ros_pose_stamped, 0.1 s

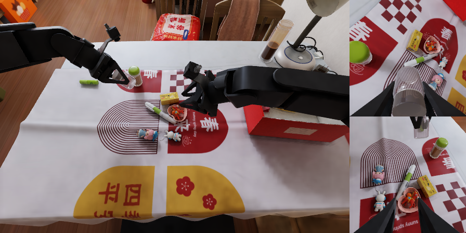R 478 -6 138, 24 73 -64, 97 -21 11, 32. L 559 184 135, 4 -62 -78, -78 -51 37, 41. Base. Camera 217 23 500, 49 0 -87, 1 -100 1
right_pose: {position: {x: 0.4778, y: -0.0055, z: 0.1382}, orientation: {x: -0.690, y: -0.585, z: -0.363, w: 0.225}}
right_gripper: {position: 0.0325}
left_pose: {position: {x: 0.5588, y: 0.1841, z: 0.1347}, orientation: {x: 0.855, y: -0.399, z: 0.160, w: 0.290}}
left_gripper: {position: 0.0407}
base: {forward: 0.0000, left: 0.0000, turn_left: 0.000}

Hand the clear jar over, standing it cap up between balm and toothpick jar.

right_pose: {position: {x: 0.4843, y: 0.0069, z: 0.1380}, orientation: {x: -0.739, y: -0.570, z: -0.306, w: 0.189}}
right_gripper: {position: 0.0315}
left_pose: {position: {x: 0.5803, y: 0.2062, z: 0.1208}, orientation: {x: 0.881, y: -0.404, z: 0.117, w: 0.217}}
left_gripper: {position: 0.0349}
base: {forward: 0.0000, left: 0.0000, turn_left: -0.001}
